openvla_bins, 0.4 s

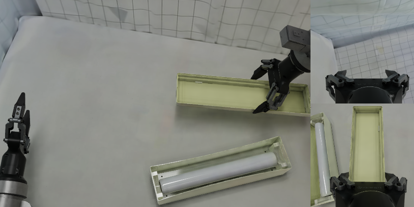R 245 -17 978, -42 44 79, 3 -86 50, 90. L -291 -4 865, 4 -92 40, 20 -38 -90, 101. Camera 990, 0 -40 -92

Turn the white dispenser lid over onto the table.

157 140 148 146 128 97 123 128 128 128 128 128 128 255
